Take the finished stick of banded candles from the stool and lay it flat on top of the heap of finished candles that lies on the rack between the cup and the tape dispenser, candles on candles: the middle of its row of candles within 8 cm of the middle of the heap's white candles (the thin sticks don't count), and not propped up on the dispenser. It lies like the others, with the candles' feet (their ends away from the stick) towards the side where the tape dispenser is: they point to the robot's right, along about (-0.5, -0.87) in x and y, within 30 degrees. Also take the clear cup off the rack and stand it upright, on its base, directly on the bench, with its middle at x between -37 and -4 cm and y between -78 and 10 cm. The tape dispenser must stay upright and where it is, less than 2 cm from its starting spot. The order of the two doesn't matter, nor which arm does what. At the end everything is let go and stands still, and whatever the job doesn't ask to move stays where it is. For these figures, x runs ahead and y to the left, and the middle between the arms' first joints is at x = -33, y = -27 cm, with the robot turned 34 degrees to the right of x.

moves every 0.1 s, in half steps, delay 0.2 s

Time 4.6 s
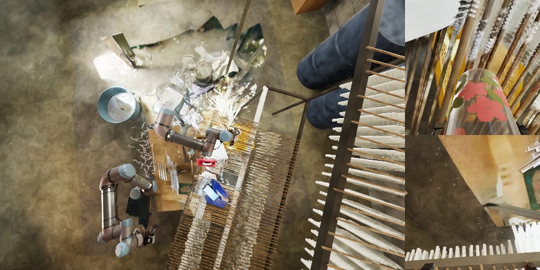C586 R406778065544587477543502590088 L573789262542591501498500600070

hold
hold
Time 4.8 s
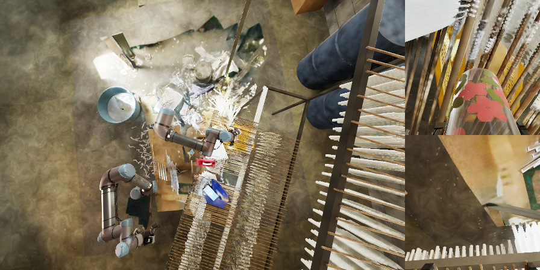C586 R406778065544587477543502590088 L573788262542591501498500600070

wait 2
L496476500
L493450499
L481404497
L472362494
L433344484500498500490
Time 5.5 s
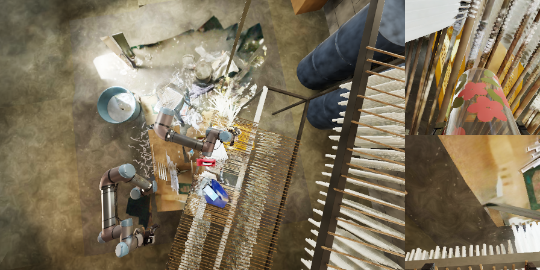C586 R406778065544587477543502590088 L573786262542591501498500600070

L397340475500496500490
L351372464500490500490
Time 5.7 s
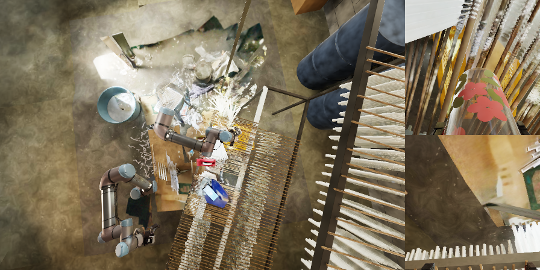C586 R406778065544587477543502590088 L569775261542591501498500600070

L318406456499488498490
L294444451499484498490
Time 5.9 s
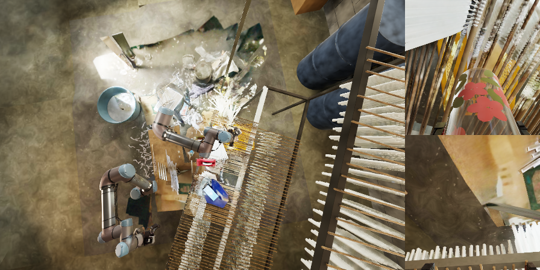C586 R406778065544587477543502590088 L562766259542591502496500600070

L282474449500484500490
L275492448500484500490
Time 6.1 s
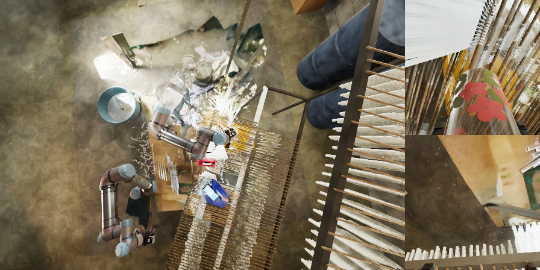C586 R406778065544587477543502590088 L553763256542591503494500600070

L273502448500484500490
L273506446500484500490
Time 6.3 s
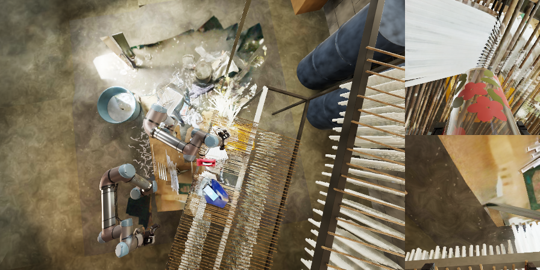C586 R406778065544587477543502590088 L540761253542591504491500600070

L273510448500484500490
L273510448500482500490
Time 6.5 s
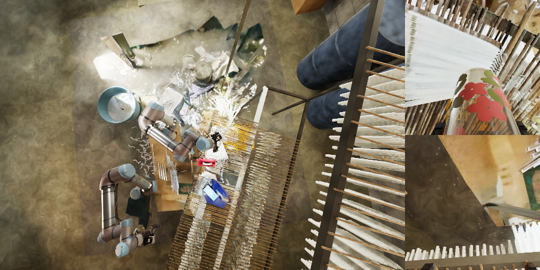C586 R406778065544587477543502590088 L526762249541591506487500599070

L273510448499482498490
L274514450499484498490
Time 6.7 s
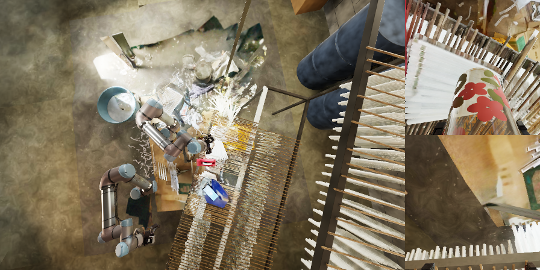C586 R406778065544587477543502590088 L509762245541591507483500598070

L274516450499484498490
L277528451499484498490
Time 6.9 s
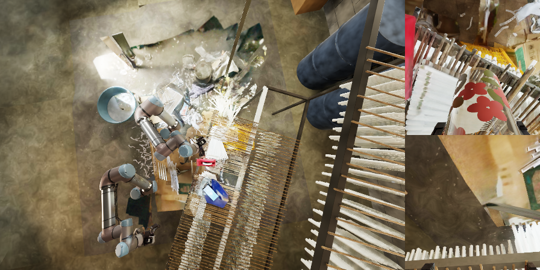C586 R406778065544587477543502590088 L498763242541591509480500598070

L279538452500484500490
L285556454502482499490
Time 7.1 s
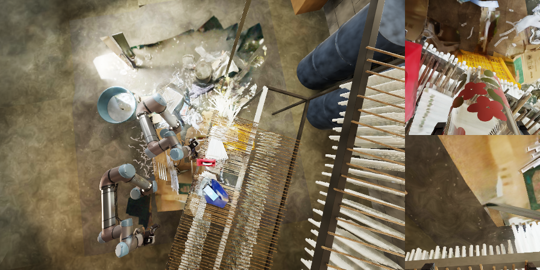C586 R406778065544587477543502590088 L484764238541591510476500597070

L290572457502482499490
L299594459502482499490
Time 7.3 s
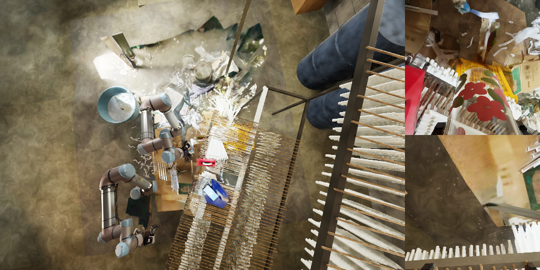C586 R406778065544587477543502590088 L471767235540591511473500596070

L309612462501482497490
L325636464499480498490
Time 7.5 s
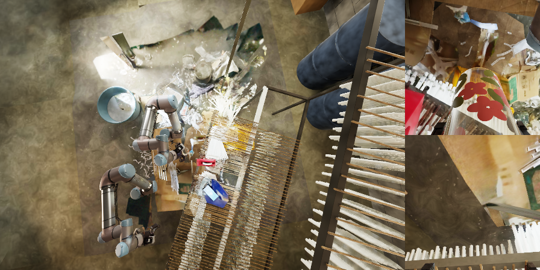C586 R406778065544587477543502590088 L458771232539591513469500595070

L337654467499480498490
L352672470499482498490
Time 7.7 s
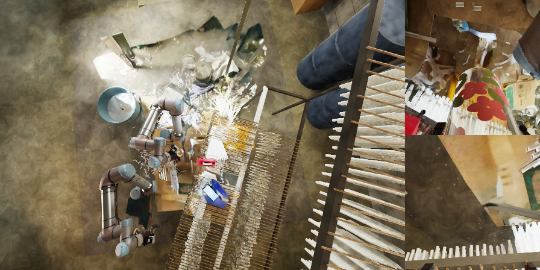C586 R406778065544587477543502590088 L447778229539591514466500594070

L363684472500482500490
L377694475500484500490
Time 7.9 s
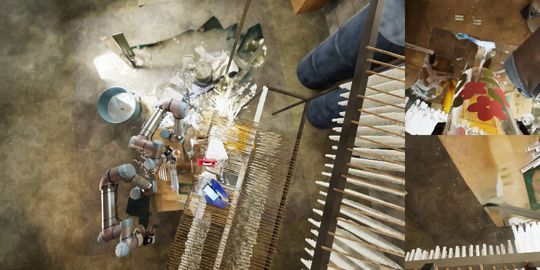C586 R406778065544587477543502590088 L435791226539591516461500592070

L387702477500484500490
L404710481500484500490
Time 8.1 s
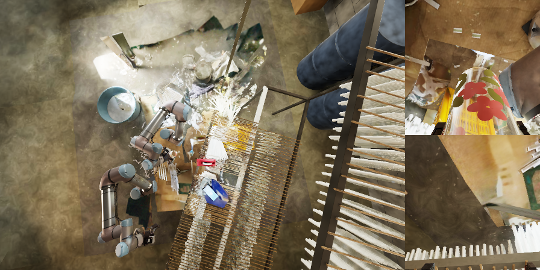C586 R406778065544587477543502590088 L429799225539591517459500591070

L418718484500482500490
L442724489500482500490
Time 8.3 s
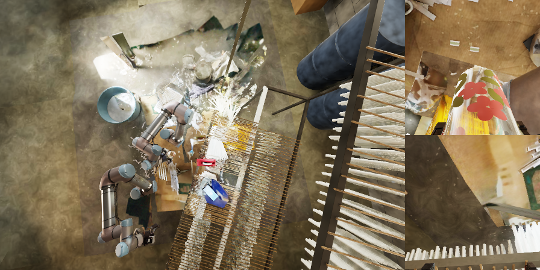C586 R406778065544587477543502590088 L423811223538591518456500590070

L461728494500482500490
L478714500500484500490
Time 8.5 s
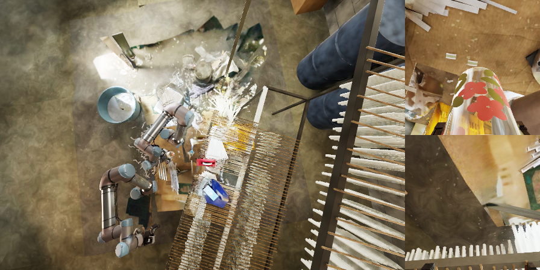C586 R406778065544587477543502590088 L418824222537591520452501588070

L490698502501486502490
L495662504501490502490
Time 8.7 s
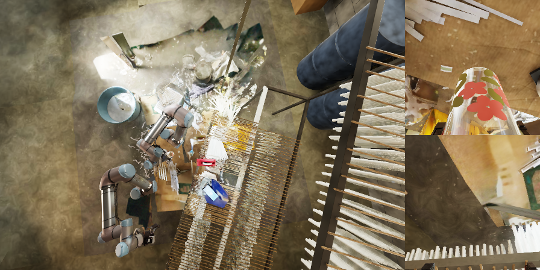C586 R406778065544587477543502590088 L415838222537591521449501586070

L500630504501490502490
L500594504500494500490
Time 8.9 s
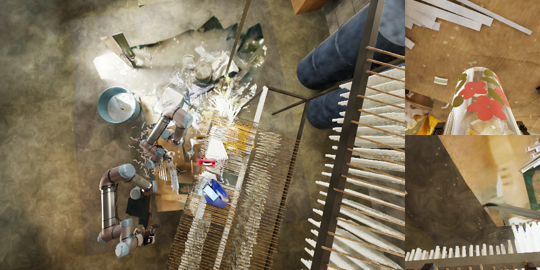C586 R406778065544587477543502590088 L415852222536591522446501584070

L502568504
L501542502
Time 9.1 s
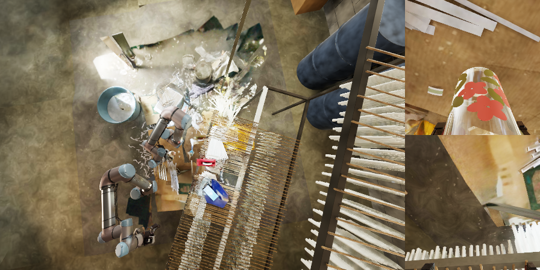C586 R406778065544587477543502590088 L415858222535591523445500584070

L501524502
L500512500
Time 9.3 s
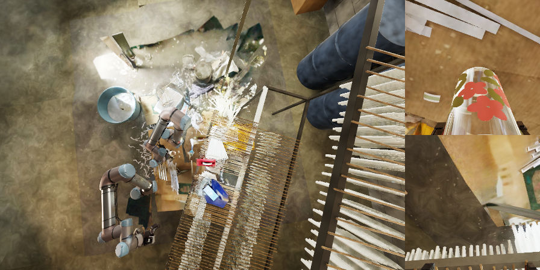C586 R406778065544587477543502590088 L415861222535591523445501583070

L500506500
hold
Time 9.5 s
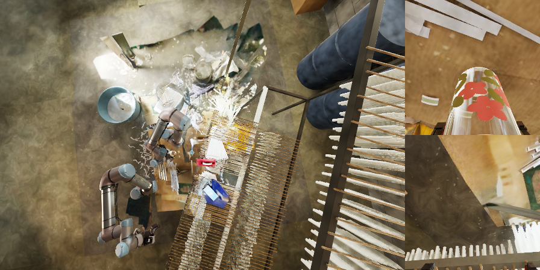C586 R406778065544587477543502590088 L415862222535591523444501583070

hold
hold
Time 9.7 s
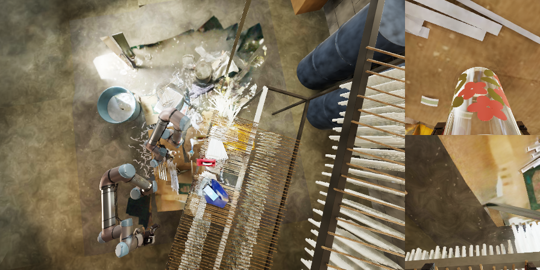C586 R406778065544587477543502590088 L415862222535591523444501583070

hold
L500500500501500502518
L500500500501500502518
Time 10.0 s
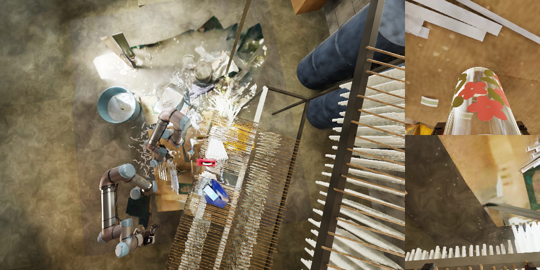C586 R406778065544587477543502590088 L415862222535591523444501583070

L498498501501500502518
L498498501500500500518
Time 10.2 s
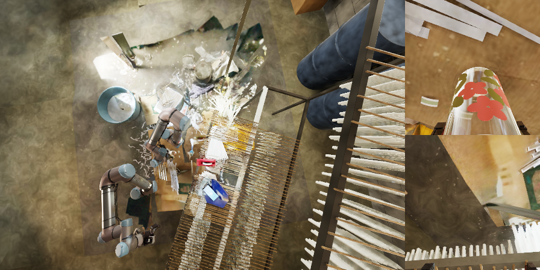C586 R406778065544587477543502590088 L415862222535591523444500583070

L494474496500500500518
L490452491
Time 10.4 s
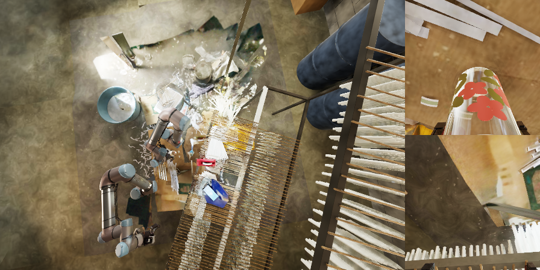C586 R406778065544587477543502590088 L415862222535591523444500583084

L482412482
L475380476
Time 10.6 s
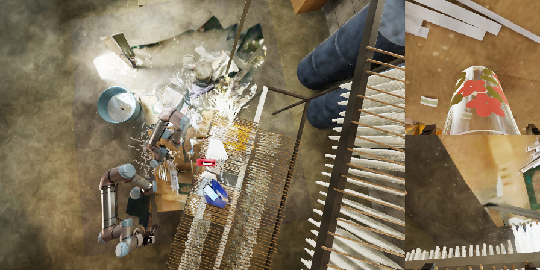C586 R406778065544587477543502590088 L415861222535591523445500583088

L472370475
L472368475
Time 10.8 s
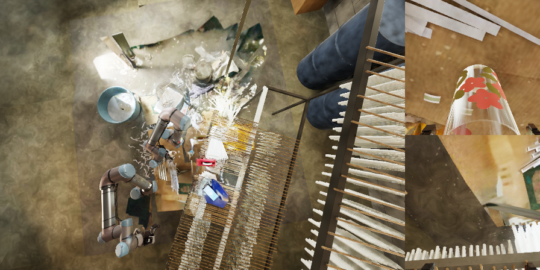C586 R406778065544587477543502590088 L413854220535591523445500583088

L480400482
L487432488
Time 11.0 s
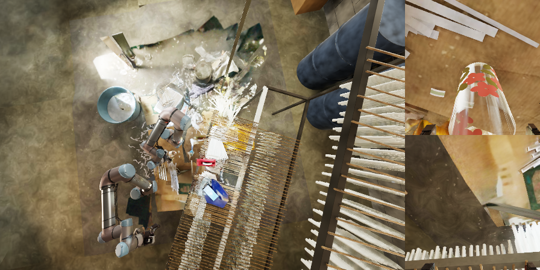C586 R406778065544587477543502590088 L412846219535591523445500583088

L493460494
L495480498
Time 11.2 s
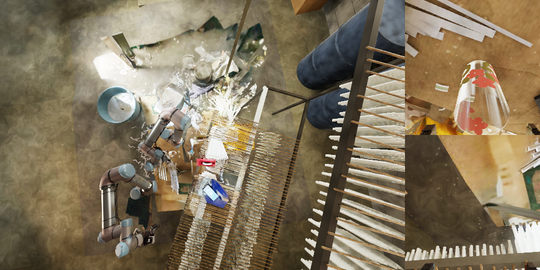C586 R406778065544587477543502590088 L411842218535591523445500583088

L497490499
L497494499
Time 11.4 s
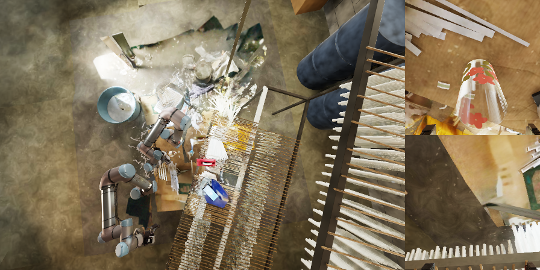C586 R406778065544587477543502590088 L411840218535591523445500583088

L497496499
L497496499
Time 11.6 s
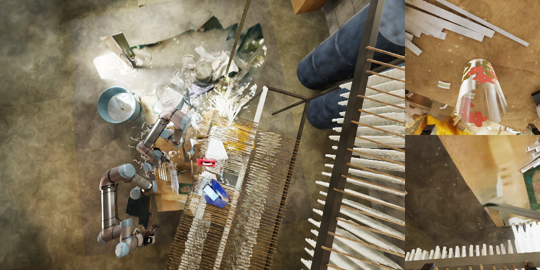C586 R406778065544587477543502590088 L411840218535591523445500583088

hold
hold
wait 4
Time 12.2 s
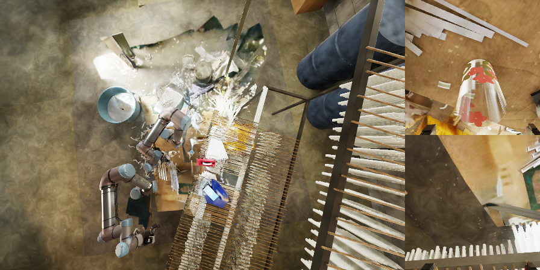C586 R406778065544587477543502590088 L410839217535591523444500583088

hold
L514480498
L529458497
L553418493499500503500
L574386491497500503500
L598356496496500506495
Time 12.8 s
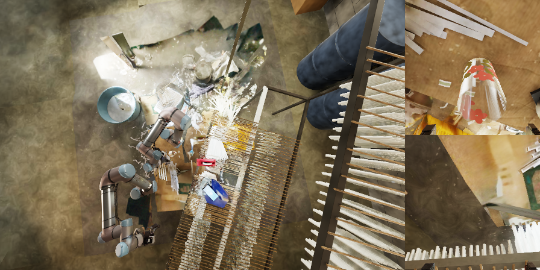C586 R406778065544587477543502590088 L413835217535591523444500583088

L617338501496500506495
L635332518495500509493
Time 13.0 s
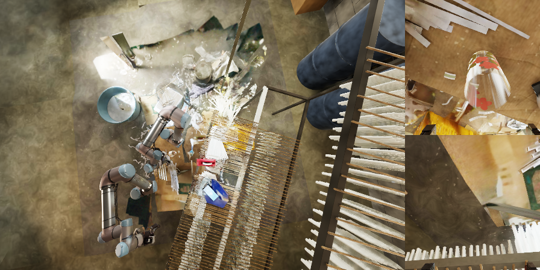C586 R406778065544587477543502590088 L417829216534591523444500583088

L646330535495500509490
L657342556495500509493
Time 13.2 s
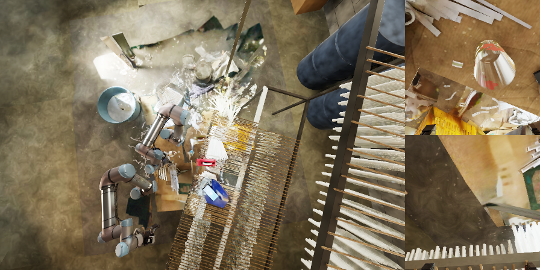C586 R406778065544587477543502590088 L424819216532592522444500583085

L663352576495500509495
L668372598494500507494
